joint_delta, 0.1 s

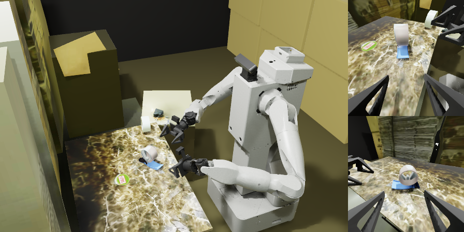R joints -27 -33 43 123 -53 -32 -34, 592 4 106, 88 44 -16, 45 -89 0, 89. L joints 33 58 -30 -104 44 36 44, 618 201 77, 39 -77 -51, -89 -45 0, 80. Torso joints -555. Base. Camera 1105 1440 1307, -30 -77 -56, -93 36 0

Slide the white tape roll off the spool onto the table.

L500500500500500500500499 B507500500
